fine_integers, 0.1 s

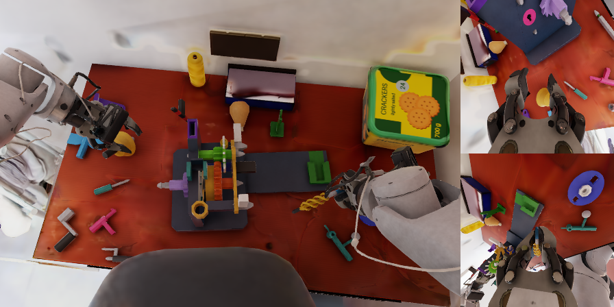R 368 -270 131, 37 5 -93, -83 -42 -36, 6. L 477 195 146, -16 -68 -71, -84 47 -26, 36. Camera 167 -24 852, 37 0 -93, 0 -100 0
36844,-26963,13073,-24184,15315,-4258,574,47741,19507,14628,11686,-22408,7868,3556

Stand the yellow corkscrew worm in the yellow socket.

39136,-25937,14127,-24433,13622,-5291,0,49371,20567,14412,10944,-23857,7312,3572
